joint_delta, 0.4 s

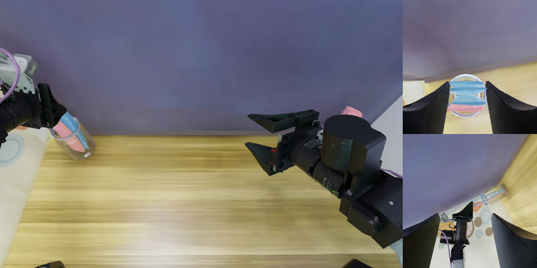R joints 31 54 46 -15 2 102, 281 -108 278, 80 44 -40, -44 -1 -90, 65. L joints 18 79 59 -13 25 15, 397 370 209, 86 -17 -48, -19 -98 0, 45. Camera 1 3 717, 53 0 -85, 0 -100 0

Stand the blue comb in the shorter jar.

R500500500500500500499 L500500499500498498493
